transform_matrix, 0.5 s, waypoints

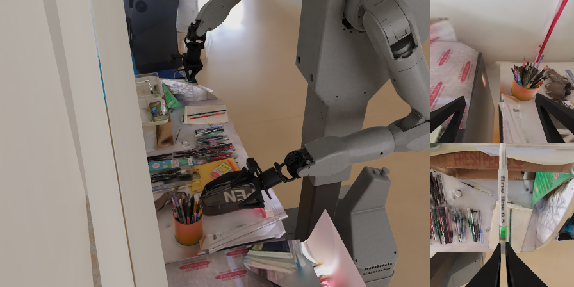R 453 -453 229, 17 0 -99, 1 -100 0, 6. L 453 298 256, 90 0 -43, 0 -100 0, 89. Base. Head -25 62. Camera 814 1452 1469, -19 -75 -64, -97 24 0
right matrix: 0.985 0.008 0.171 0.453 0.009 -1.000 -0.003 -0.453 0.171 0.005 -0.985 0.229; gripper: 0.006
left matrix: 0.431 0.001 0.902 0.453 0.004 -1.000 -0.001 0.298 0.902 0.004 -0.431 0.256; gripper: 0.089
base: 0.000 0.000 0.000
head: -0.431 1.078

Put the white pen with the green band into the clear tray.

right matrix: 0.994 -0.002 0.105 0.579 -0.002 -1.000 0.002 -0.526 0.105 -0.002 -0.994 0.224; gripper: 0.002
left matrix: 0.430 0.001 0.903 0.453 0.003 -1.000 0.000 0.298 0.903 0.002 -0.430 0.256
head: -0.431 1.076
